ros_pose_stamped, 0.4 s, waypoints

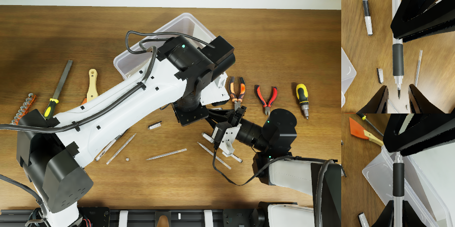R 273 -104 139, 50 85 -15, 62 -23 75, 10. L 261 -48 172, 4 -7 -100, -93 -37 -1, 21. Camera 39 -1 747, 36 -1 -93, 1 -100 1
right_pose: {position: {x: 0.2729, y: -0.1043, z: 0.1386}, orientation: {x: -0.443, y: -0.616, z: -0.649, w: 0.060}}
right_gripper: {position: 0.0101}
left_pose: {position: {x: 0.2607, y: -0.0478, z: 0.1720}, orientation: {x: 0.826, y: -0.562, z: 0.036, w: 0.020}}
left_gripper: {position: 0.0212}

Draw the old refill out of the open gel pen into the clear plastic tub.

right_pose: {position: {x: 0.2755, y: -0.1052, z: 0.1409}, orientation: {x: -0.439, y: -0.618, z: -0.650, w: 0.060}}
right_gripper: {position: 0.0000}
left_pose: {position: {x: 0.2604, y: -0.0481, z: 0.1719}, orientation: {x: 0.826, y: -0.562, z: 0.036, w: 0.020}}
left_gripper: {position: 0.0202}
